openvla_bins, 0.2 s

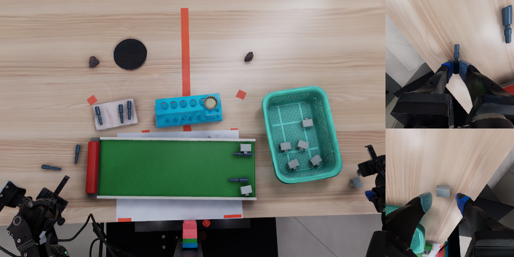R 399 126 811, -1 16 99, 34 93 -14, 40. L -323 176 813, -19 5 98, 52 -84 14, 9. Camera 856, 1 -17 -99

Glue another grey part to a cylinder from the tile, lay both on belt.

128 128 128 128 128 128 113 128 130 130 127 128 126 0
